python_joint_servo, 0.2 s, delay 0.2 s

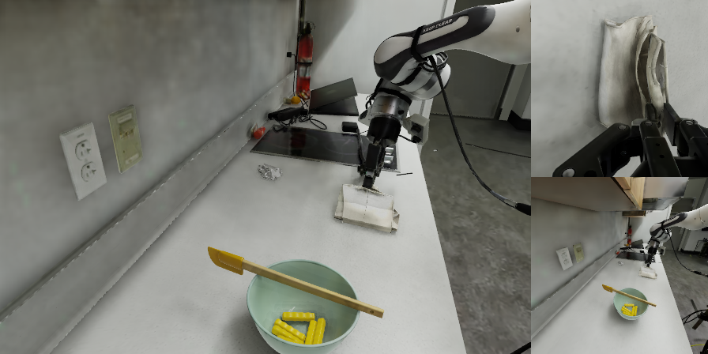R joints -34 60 9 -60 23 92 -43, 638 -199 79, -13 63 -77, -11 76 64, 9. Camera 370 541 483, 55 -69 -46, -78 -63 2
arm.servo_j([-0.587, 1.041, 0.150, -1.043, 0.394, 1.613, -0.753])
arm.gripper.move(0.009)

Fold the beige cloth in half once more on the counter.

arm.servo_j([-0.593, 1.117, 0.161, -0.918, 0.397, 1.574, -0.754])
arm.gripper.move(0.000)
